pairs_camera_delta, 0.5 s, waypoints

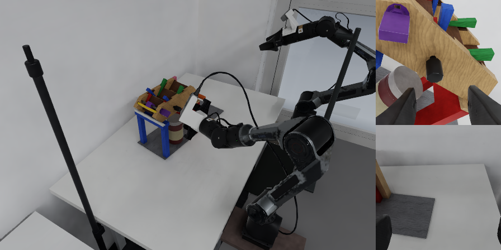R 320 -332 1083, -78 9 62, 50 -52 70, 88. L -3 -43 931, -48 -36 80, 47 -88 -11, 41. Camera 775, 0 -78 -63

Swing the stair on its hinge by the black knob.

R: position x=-4 y=-2 z=+9 rotation rx=+0.8 ry=+1.7 rz=-1.2 | L: position x=-10 y=+4 z=+3 rotation rx=+1.6 ry=+0.9 rz=-5.4 grip=+1
